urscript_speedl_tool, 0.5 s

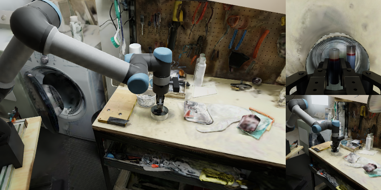R 81 627 747, -1 100 -2, -5 -2 -100, 13. Camera 668, 0 59 81, 100 0 0

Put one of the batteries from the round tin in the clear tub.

speedl(in_tool([-0.067, -0.095, -0.097, 0.12, 0.01, 0.00]), a=5)
rq_move(255)
